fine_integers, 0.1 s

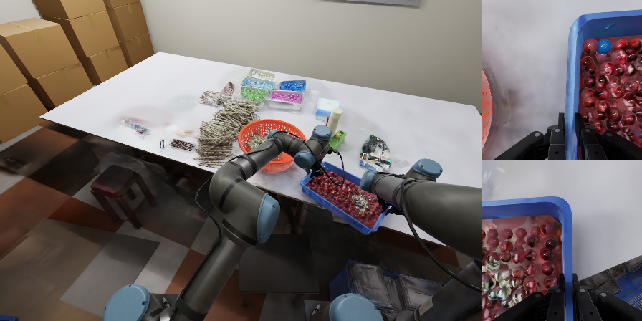R 423 -631 761, 6 -6 -100, -67 -74 0, 11. L 633 -339 751, 12 -11 -99, -67 -74 1, 17. Camera -109 -2 1603, 70 2 -72, 4 -100 0
42308,-63099,76084,28969,-11159,1289,1097,63258,-33854,75109,28613,-11097,2317,1686

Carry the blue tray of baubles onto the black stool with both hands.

41456,-61731,78243,28956,-11164,1314,0,62431,-32382,77667,28617,-11072,2378,0
